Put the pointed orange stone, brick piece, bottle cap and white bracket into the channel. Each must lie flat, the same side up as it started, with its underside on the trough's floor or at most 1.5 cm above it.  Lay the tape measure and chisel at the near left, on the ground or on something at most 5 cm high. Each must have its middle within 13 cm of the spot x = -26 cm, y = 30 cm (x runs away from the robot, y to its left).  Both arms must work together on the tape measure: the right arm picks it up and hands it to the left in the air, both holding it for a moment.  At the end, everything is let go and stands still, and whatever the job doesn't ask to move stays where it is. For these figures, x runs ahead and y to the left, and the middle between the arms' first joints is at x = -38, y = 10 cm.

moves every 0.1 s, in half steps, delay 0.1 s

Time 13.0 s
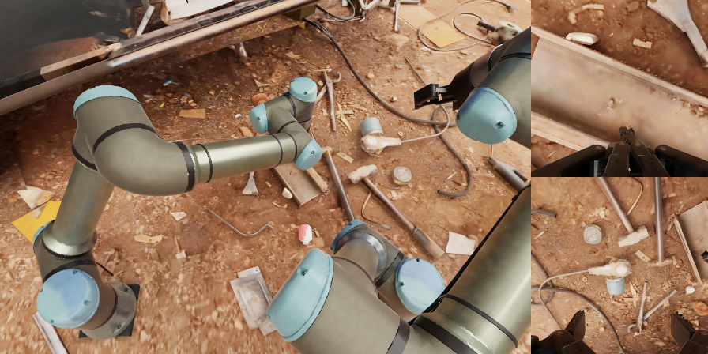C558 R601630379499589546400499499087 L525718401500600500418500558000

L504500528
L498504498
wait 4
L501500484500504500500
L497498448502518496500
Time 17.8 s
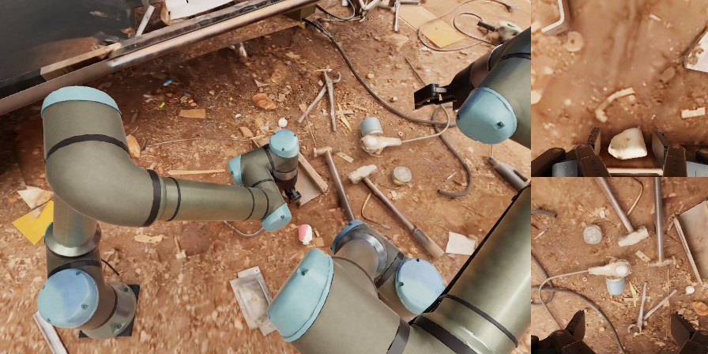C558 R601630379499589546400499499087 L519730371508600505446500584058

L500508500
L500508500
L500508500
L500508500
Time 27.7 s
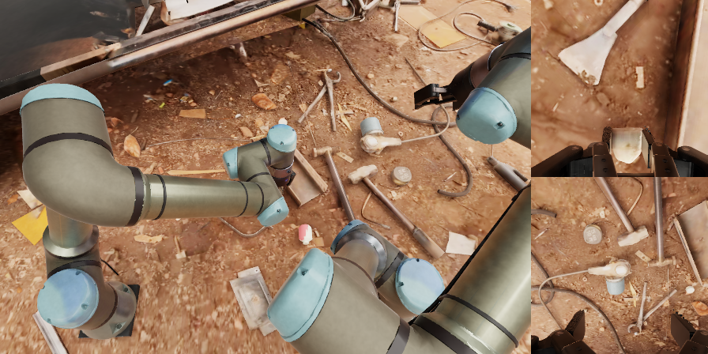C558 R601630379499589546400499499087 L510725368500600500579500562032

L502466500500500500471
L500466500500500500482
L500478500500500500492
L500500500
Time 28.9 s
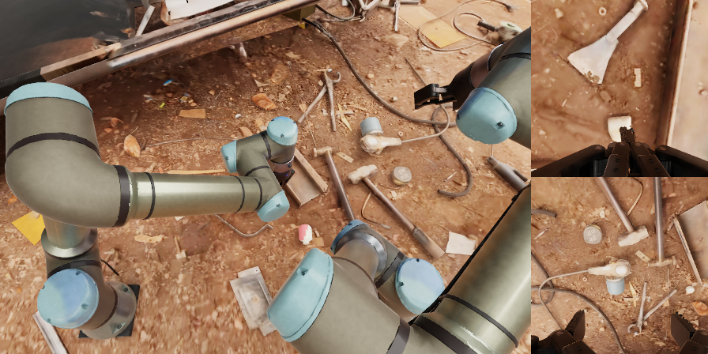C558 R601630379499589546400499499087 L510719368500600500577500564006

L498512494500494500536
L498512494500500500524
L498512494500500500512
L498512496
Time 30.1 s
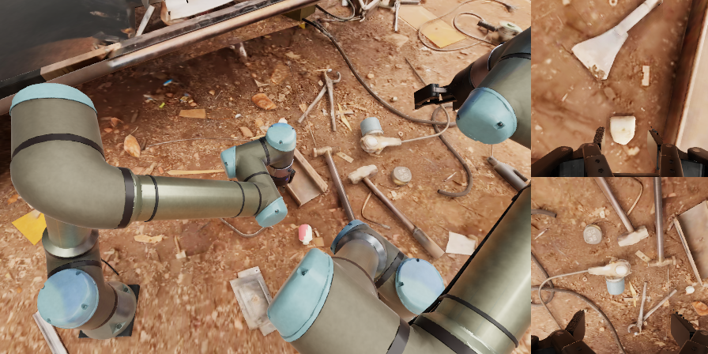C558 R601630379499589546400499499087 L510722366501600501573499568048

L498508500
L498508500
L498510498
L498510498
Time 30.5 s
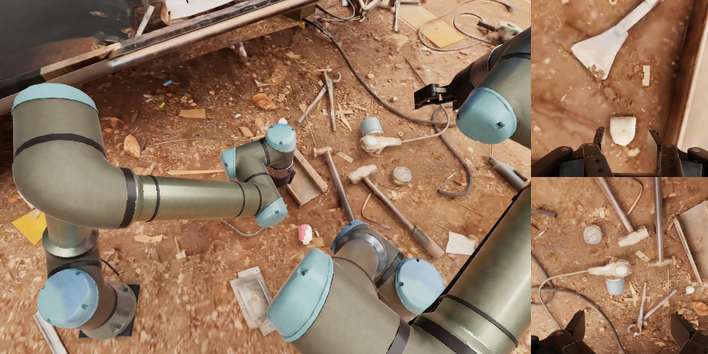C558 R601630379499589546400499499087 L510723366501600501573499568048

L498510498
L500510500
L498508500
L498506500
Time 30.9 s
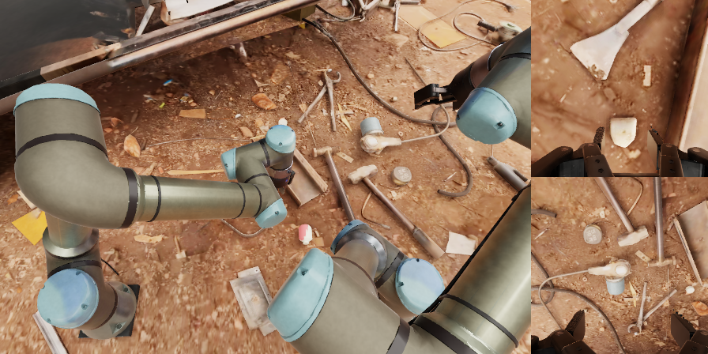C558 R601630379499589546400499499087 L510724366501600501573499568048

hold
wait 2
L498510500
L498516500
L498518500
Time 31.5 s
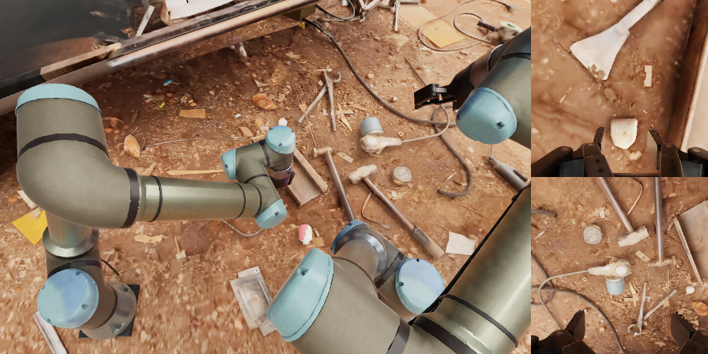C558 R601630379499589546400499499087 L510725366500600501573499568048

L500516500
L500516500
L498514500
L498512500
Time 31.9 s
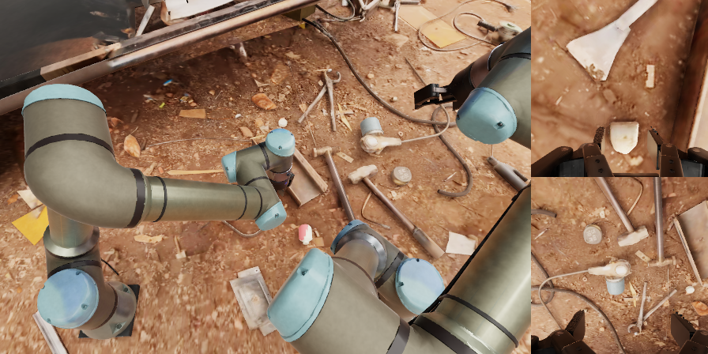C558 R601630379499589546400499499087 L509728366500600501573499568048

L498510500
L500510500
L498510500
L500510500
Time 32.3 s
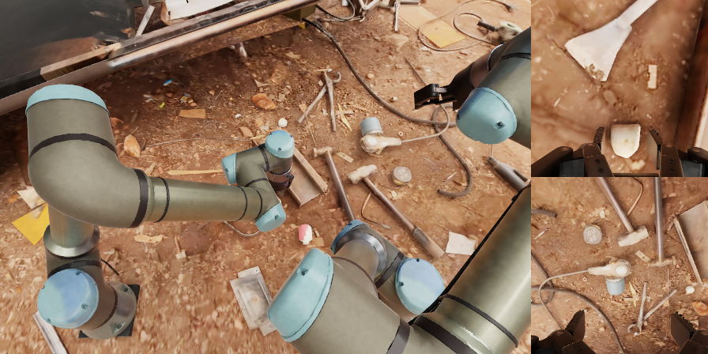C558 R601630379499589546400499499087 L509730366500600501573499568048

L498508500
L500508500
L500506500
L500506500
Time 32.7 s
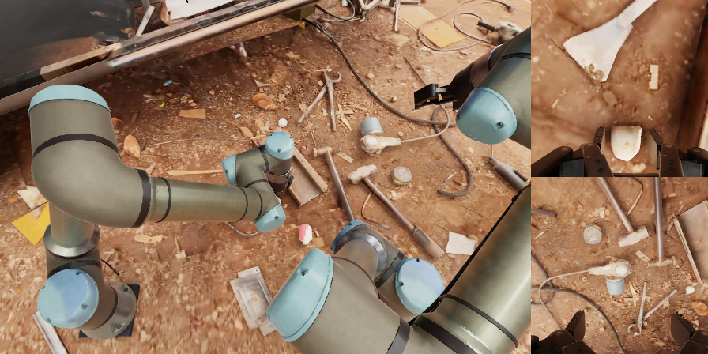C558 R601630379499589546400499499087 L509731366500600501573499568048

L500504500
L498506500
L498506500
L500506498
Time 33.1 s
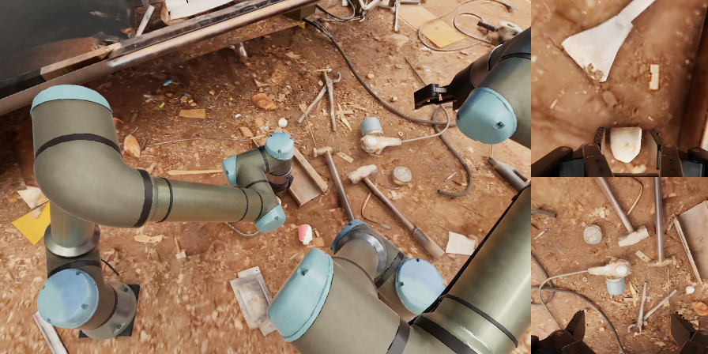C558 R601630379499589546400499499087 L509732367500600501573499568048

L500506498
L500508498
L500508500
L500506500
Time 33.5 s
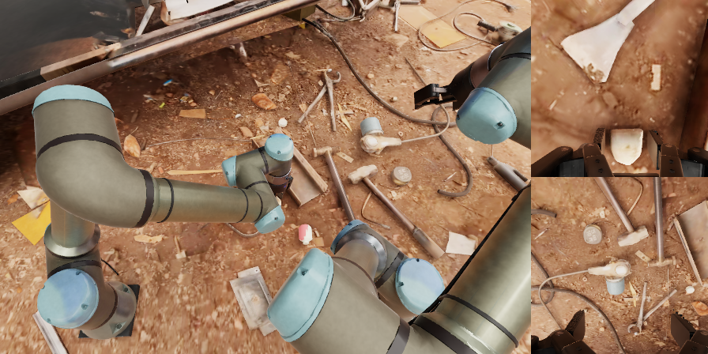C558 R601630379499589546400499499087 L509733366500600501573499568048

L500506500
L500504498
L500500500
L500500500
L500488500
L502488500
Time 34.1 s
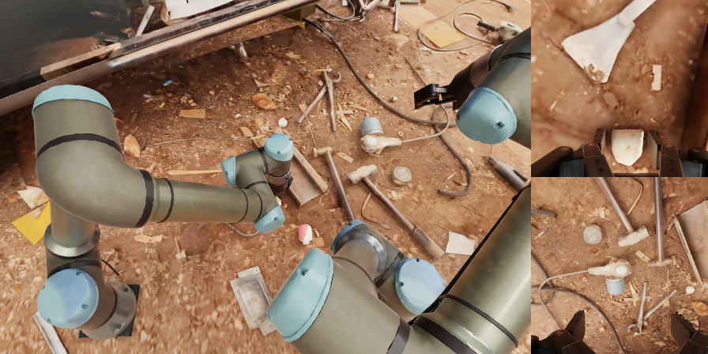C558 R601630379499589546400499499087 L509733366500600501573499568048

L500490500
hold
hold
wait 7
L500500500500500500460
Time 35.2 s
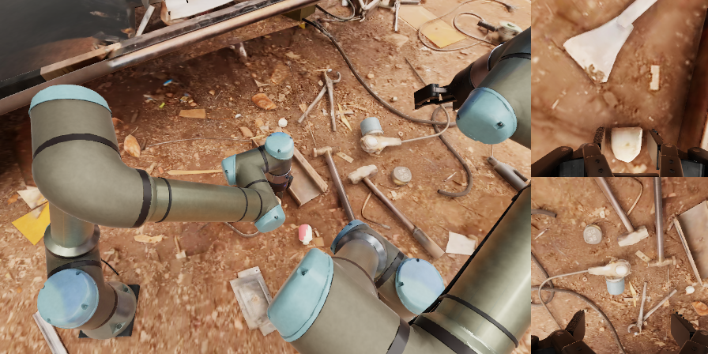C558 R601630379499589546400499499087 L509731366500600501573499568048

L500500500500500500460
L500500500500500500460
L500500500500500500466
L500500500500500500467
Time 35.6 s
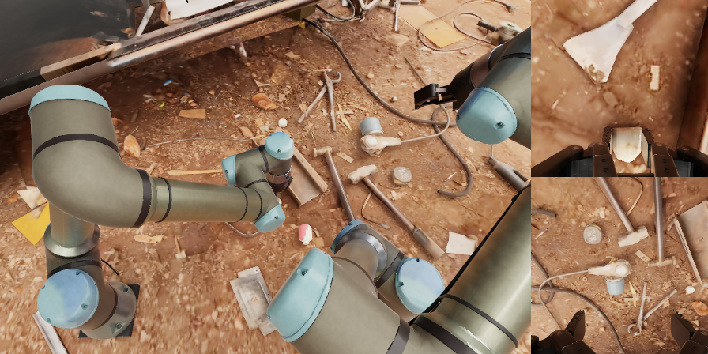C558 R601630379499589546400499499087 L509731366500600501573499568033

L500500500500500500467
hold
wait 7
L500500500500500500514
L500500500500500500508
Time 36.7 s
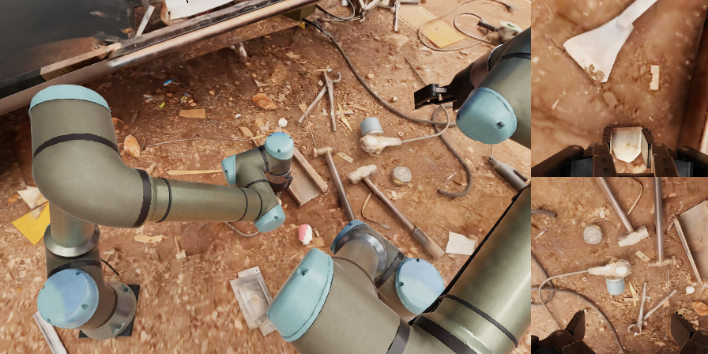C558 R601630379499589546400499499087 L509731366500600501573499568033

L500500500500500500508
L500500500500500500505
hold
hold
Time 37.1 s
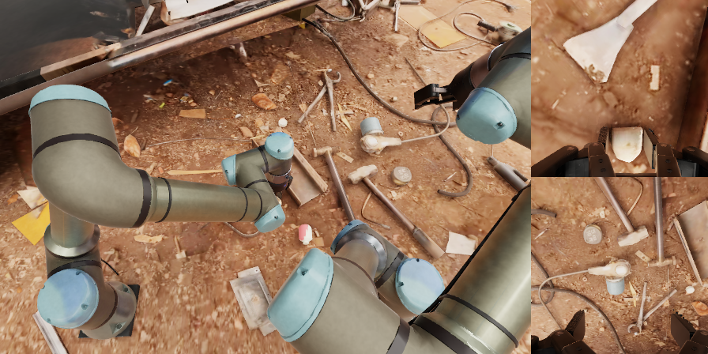C558 R601630379499589546400499499087 L509731366500600501573499568041

hold
hold
hold
hold
hold
hold
L500502500
L500504500
L500504500
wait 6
L500500500500500500460
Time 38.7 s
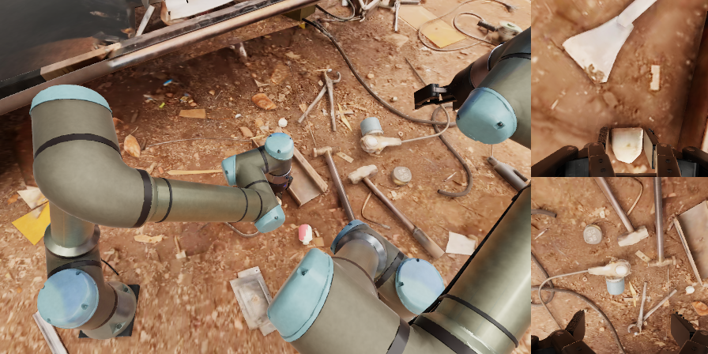C558 R601630379499589546400499499087 L509732366500600501573499568041

L500500500500500500460
L500500500500500500460
L500500500500500500467
L500500500500500500467
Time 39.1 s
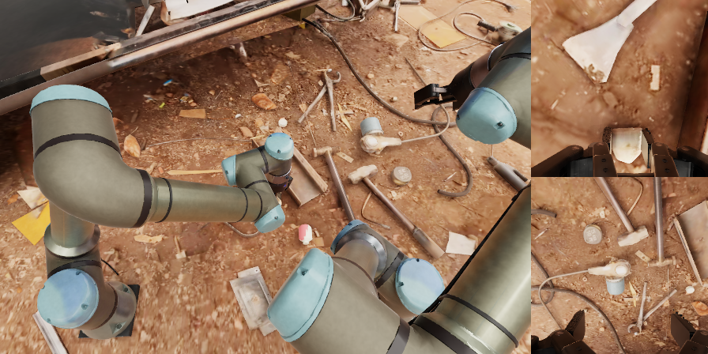C558 R601630379499589546400499499087 L509732366500600501573499568033

L500500500500500500467
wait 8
L500498500
L500496500
L500494500
L500492500
L502494500
L504494500
L504496500
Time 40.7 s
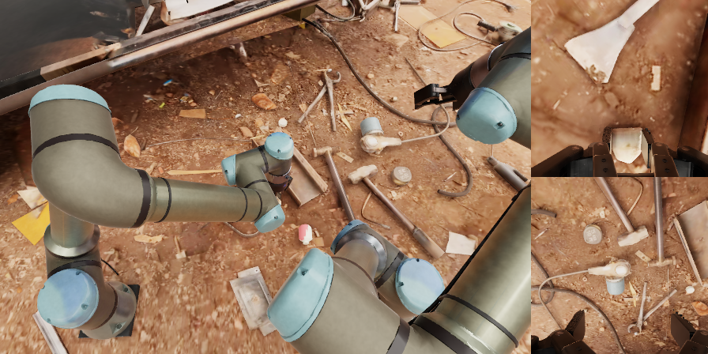C558 R601630379499589546400499499087 L509731366500600501573500568033

L502496500
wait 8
L500492500
L500484500
L500474500
L502468502
L502466502
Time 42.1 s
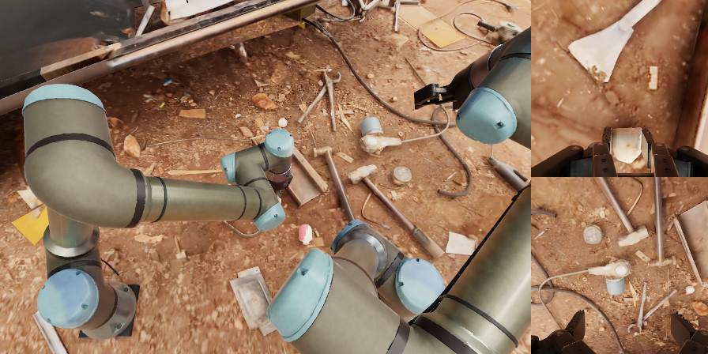C558 R601630379499589546400499499087 L509728366500600501573499568033

L502466502
L500466500
L502466500
L502466500
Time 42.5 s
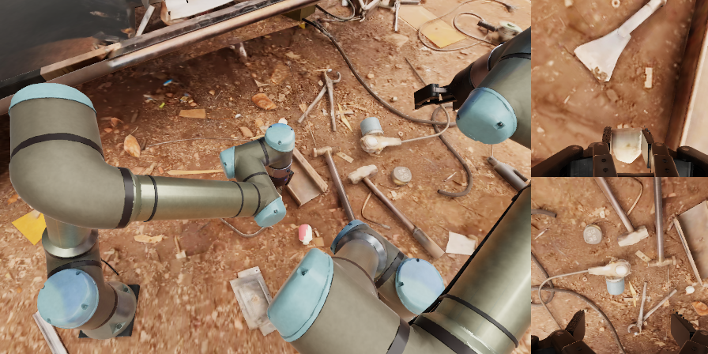C558 R601630379499589546400499499087 L509722366500600501573499568033

L502476502
L500488502
hold
hold
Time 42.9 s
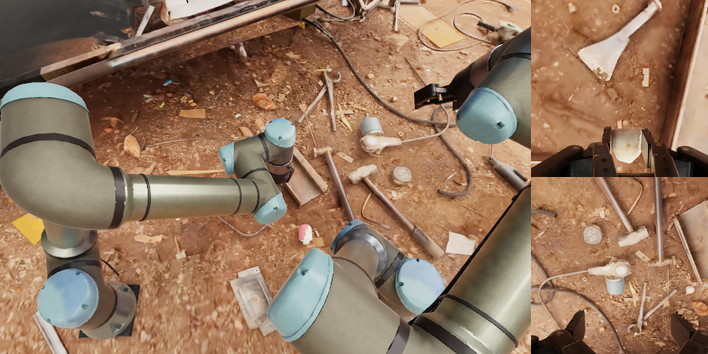C558 R601630379499589546400499499087 L509718366500600501573499568033

hold
L505498510500496500490
L520496531500482500490
L538496564500462500490
L550498593500444500490
L553500616500434500490
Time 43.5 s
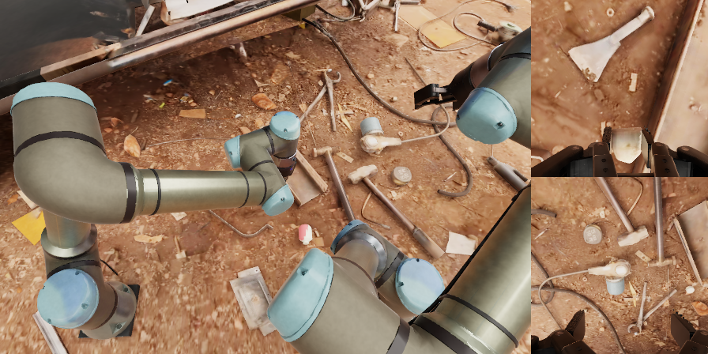C558 R601630379499589546400499499087 L513717374501600501563499578033

L550504625498430500490
L542506627498430502490
L531508614498436502490
L520508593500448502490
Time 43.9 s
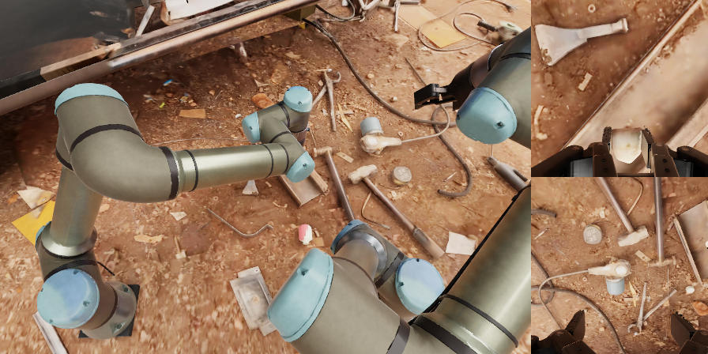C558 R601630379499589546400499499087 L522717396500600500524500597033

L508510561500468500490
L504506528500486500490
L500504506
hold
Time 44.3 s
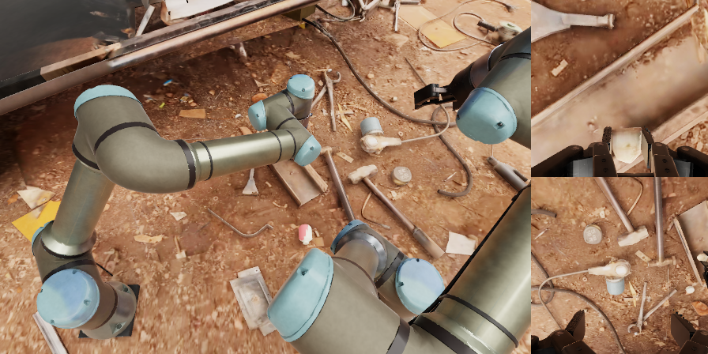C558 R601630379499589546400499499087 L524718406500600500505500600033

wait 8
L500514500
L500524500
L500534500
L500532500
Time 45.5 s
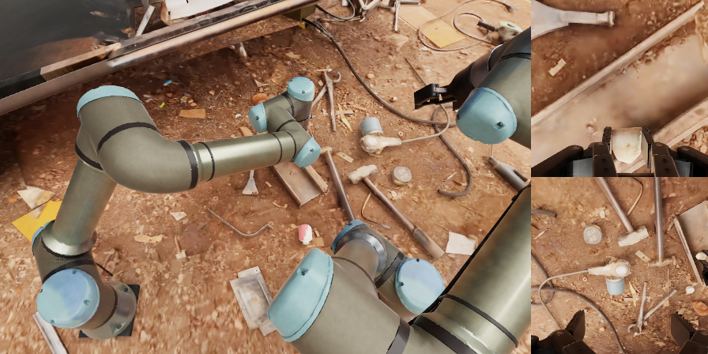C558 R601630379499589546400499499087 L524721406500600500505500600033

L500534500
L500532500
L500526500
L502518500
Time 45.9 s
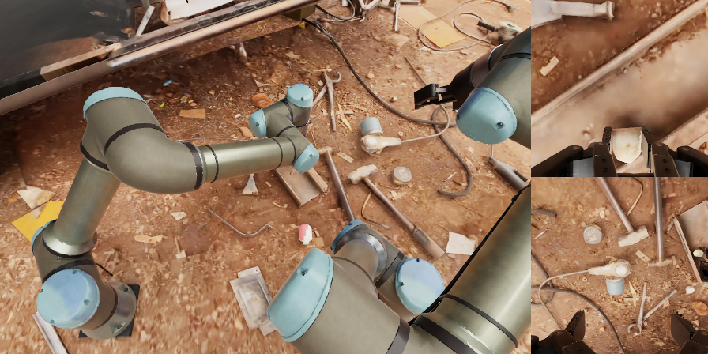C558 R601630379499589546400499499087 L524727406500600500505500600033

L502514500
L500512500
L500508500
L500504500500500500514
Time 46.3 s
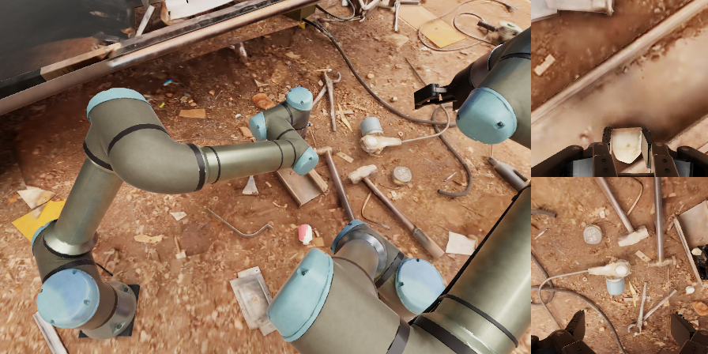C558 R601630379499589546400499499087 L524729406500600500505500600033

L502500500500500500513
L502494500500500500513
L502490500500500500510
L500478502
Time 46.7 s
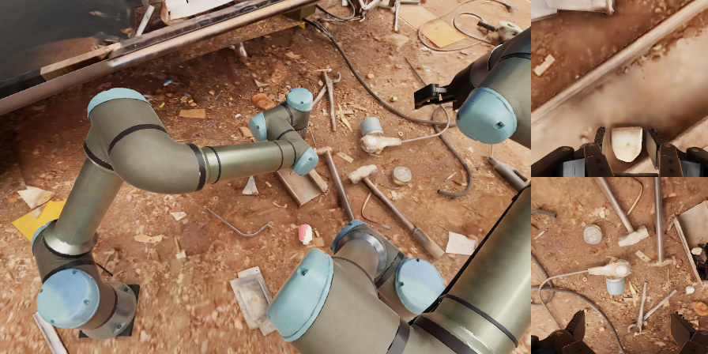C558 R601630379499589546400499499087 L524730406499600500505500600046

L502468502
L502460502
L502462502
L502460502
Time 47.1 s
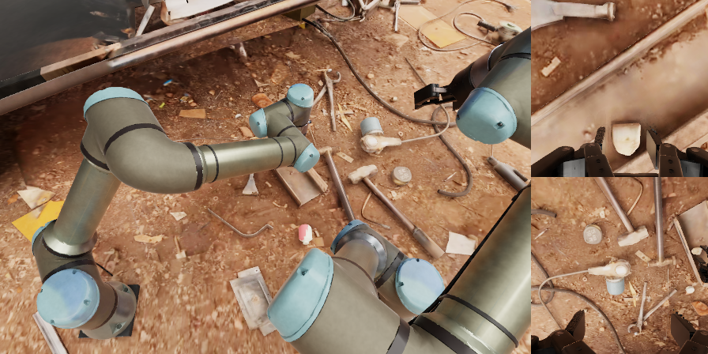C558 R601630379499589546400499499087 L524725406499600500505500600046

L502472502
L502472502500500498510
L502472502500500498510
L502474502500500500510
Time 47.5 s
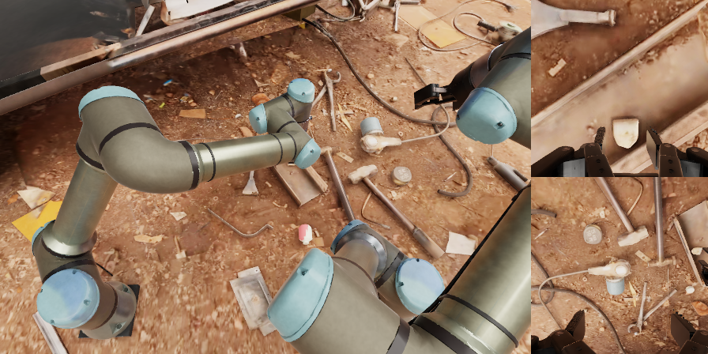C558 R601630379499589546400499499087 L524721406500600500505500600051

L500486502
L500494502
hold
hold
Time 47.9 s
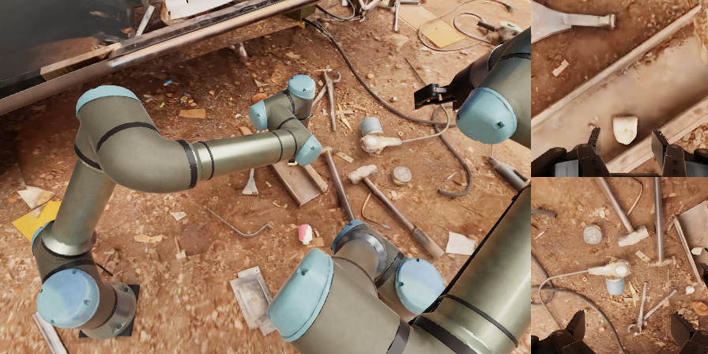C558 R601630379499589546400499499087 L524718406499600500504500600056

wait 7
L502500508500496498500
L506498532500486500500
L510496567500470500500
L510498599500454500500
L503500620500442500500
L494502632500436500500
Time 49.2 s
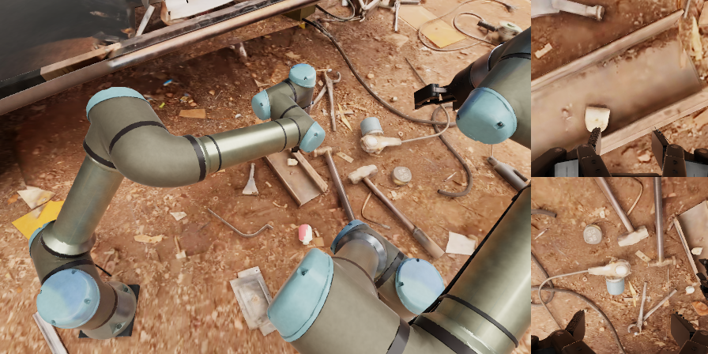C558 R601630379499589546400499499087 L526717419500600500484500599056

L484504635500434502500
L472506633500434500500
L464506620500438500500
L462510600498446500500
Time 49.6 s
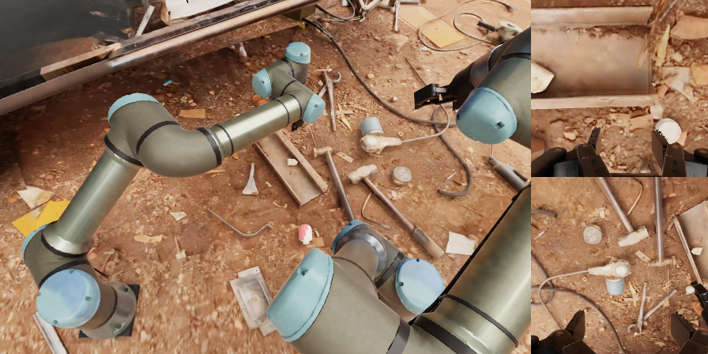C558 R601630379499589546400499499087 L523717443500600501446500584056

L467508576498458500500
L477510547498472500500
L487508519500488500500
L496506504
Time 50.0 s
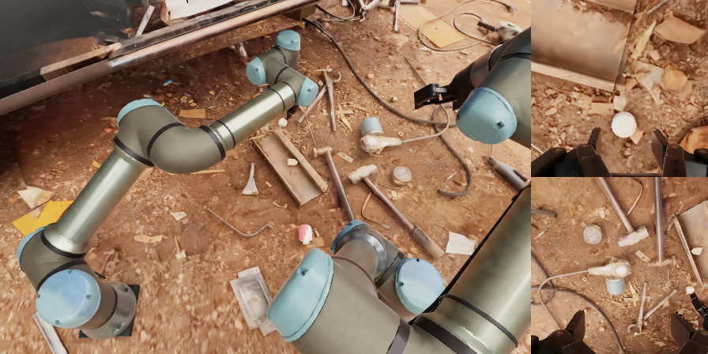C558 R601630379499589546400499499087 L518717456500600500427500568056

L498504500
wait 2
L502512500
L502524500
L504536498
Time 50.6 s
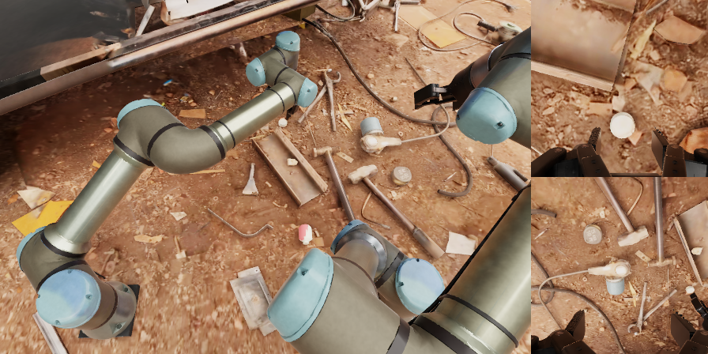C558 R601630379499589546400499499087 L518718457500600500427500568056

L502534496
L502532498
L500534498
L500540498
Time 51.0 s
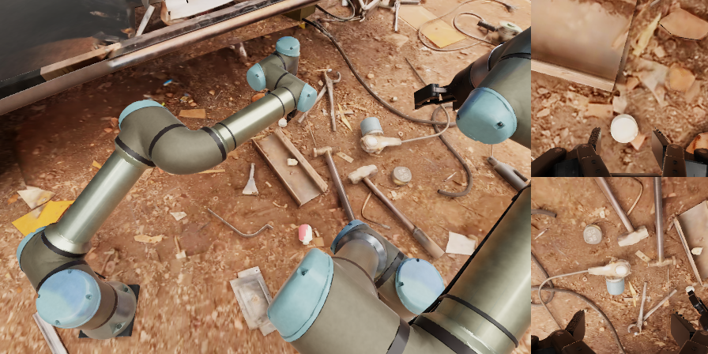C558 R601630379499589546400499499087 L518723456501600500427500568056

L500540498
L500534498
L500528498
L500524498
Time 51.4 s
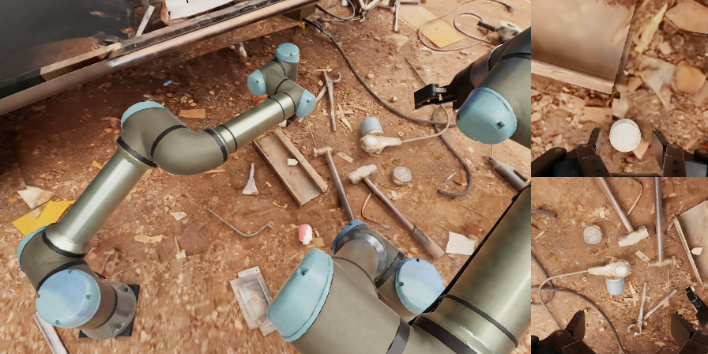C558 R601630379499589546400499499087 L518729456501600500427500568056

L500520498
L500516498
L500510498498500502460
L500508498498500502460
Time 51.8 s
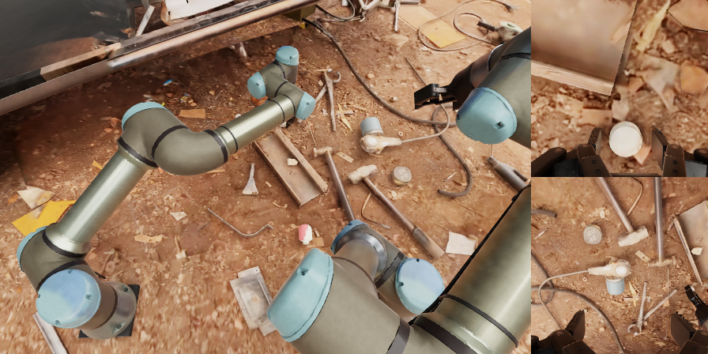C558 R601630379499589546400499499087 L518731456500600500427500568056

L500504498500500502460
L500504498500500500460
L500504498500500500466
L500504498500500500466
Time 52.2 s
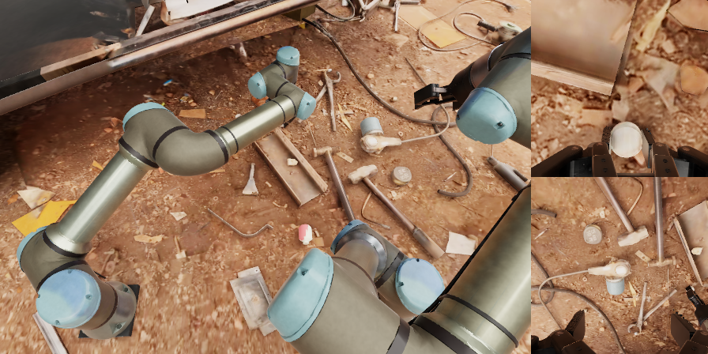C558 R601630379499589546400499499087 L518731456500600500427500568034

L500496500500500500466
L500488500
L500476500
L500470498
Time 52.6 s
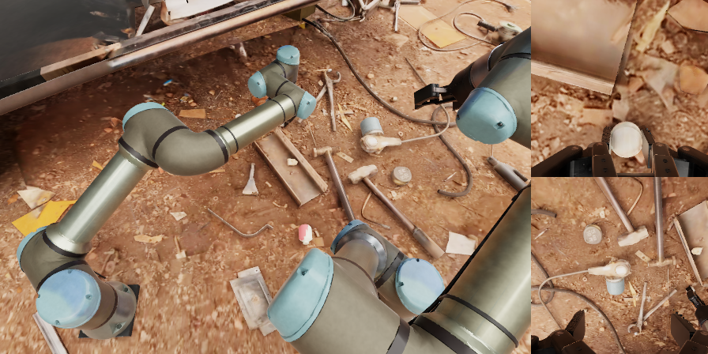C558 R601630379499589546400499499087 L518730456500600500427500568034

L500464500
L500466500
L500466500
L500466500
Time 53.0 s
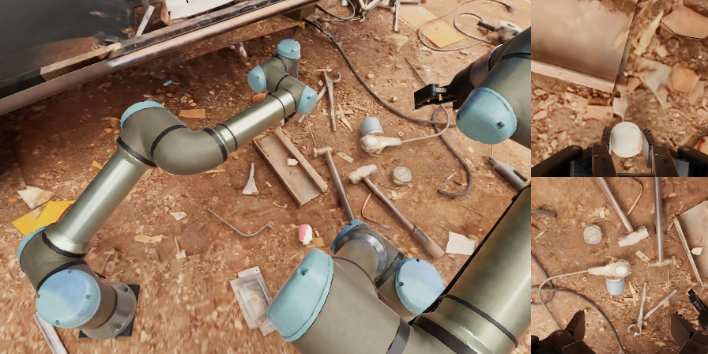C558 R601630379499589546400499499087 L518724456500600500427500568034

L500466500
L500466500
L500478500
L500490500
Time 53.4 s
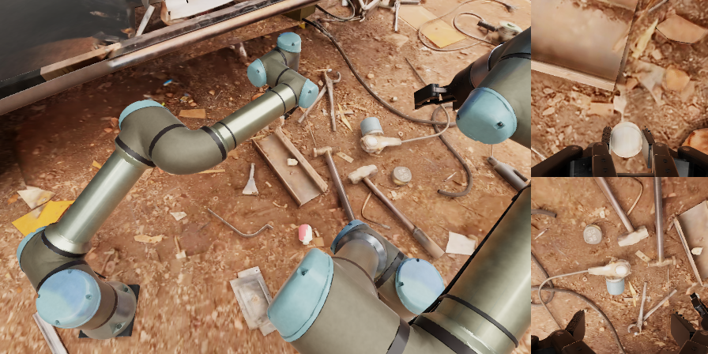C558 R601630379499589546400499499087 L518718456500600500427500568034

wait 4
L502500496
L507498482500502500490
L514496461500506500490
L522494437500510500490
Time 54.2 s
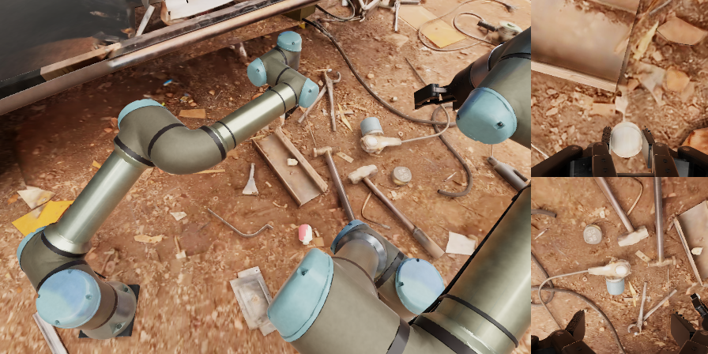C558 R601630379499589546400499499087 L519717454500600500427500568034

L521494419500512500490
L518494403500514500490
L513494391500516500490
L503498380500516500490
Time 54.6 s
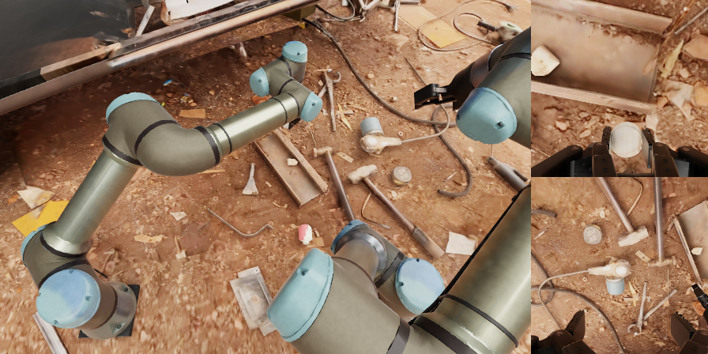C558 R601630379499589546400499499087 L522717439500600500433500574034

L494498375500516500490
L484504375500516500490
L477504380500516500490
L473506390500514500490
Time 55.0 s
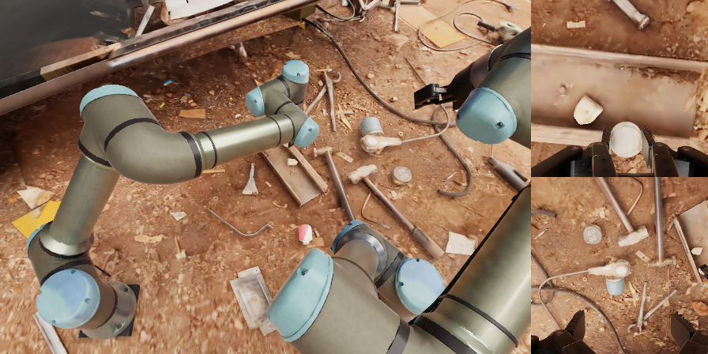C558 R601630379499589546400499499087 L521717417500600500440500580034

L472504406500510500490
L476506428500508500490
L485504457
L493502482
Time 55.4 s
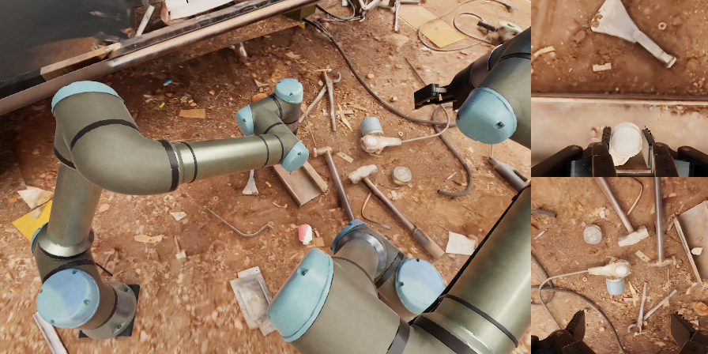C558 R601630379499589546400499499087 L516718401500600500446500584034

L498500496
hold
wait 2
L500514498
L500526498
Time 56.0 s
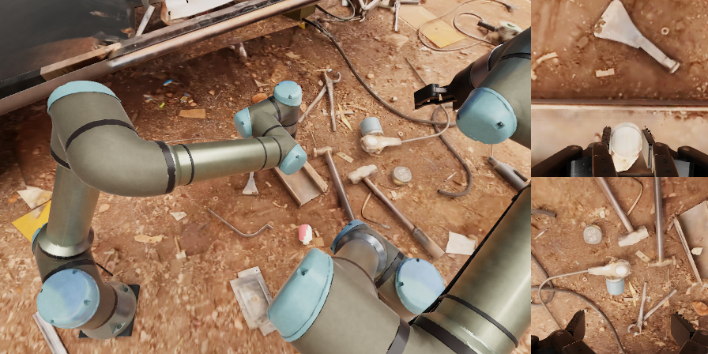C558 R601630379499589546400499499087 L515718400500600500446500584034

L500536500
L500536500
L500536500
L500536500
